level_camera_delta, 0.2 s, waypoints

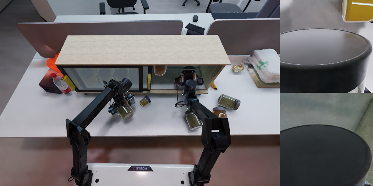R 313 712 570, 27 20 94, 94 -26 -21, 87. L -108 758 352, 5 100 0, 82 -4 57, 80. Camera 891, -1 85 52, 100 1 0

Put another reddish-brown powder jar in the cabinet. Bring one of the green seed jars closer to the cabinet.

R505470509514503505478 L512499501501502498478
